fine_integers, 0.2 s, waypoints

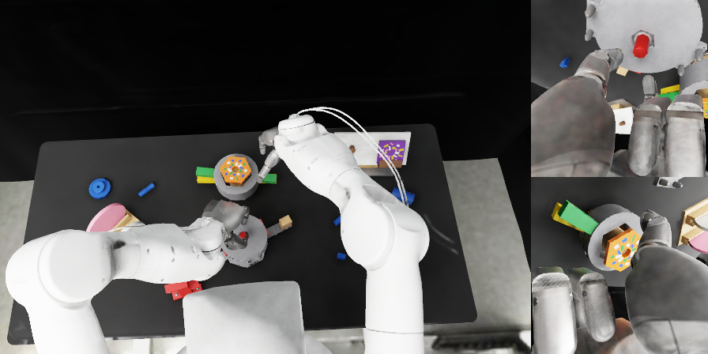R 594 -79 141, -31 19 -93, -92 19 34, 90, tips -70 -39 199, -69 -147 198, -30 -76 98, -10 -80 91, 9 -86 81. L 427 3 127, -3 -17 -99, 100 -6 -2, 36, tips -48 74 194, -46 118 194, -25 80 97, -5 82 92, 13 87 82. Camera 69 -34 1240, 41 -3 -91, -10 -99 -2
59368,-7852,14114,18467,-23266,-5157,8987,-7036,-3870,19865,-6922,-14668,19847,-3002,-7586,9801,-984,-7987,9148,910,-8599,8105,42743,324,12749,22063,20765,-2088,3551,-4769,7366,19396,-4643,11780,19430,-2483,7991,9652,-500,8200,9168,1339,8724,8166

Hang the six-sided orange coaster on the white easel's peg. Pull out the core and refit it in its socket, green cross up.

60675,-4972,12114,19405,-24491,-4315,9161,-7008,-3953,19886,-6919,-14663,19848,-2997,-7580,9809,-984,-7987,9149,910,-8599,8105,42743,324,12749,22047,20758,-2074,3788,-4769,7371,19395,-4612,11696,19405,-2483,7990,9652,-500,8200,9168,1338,8725,8166
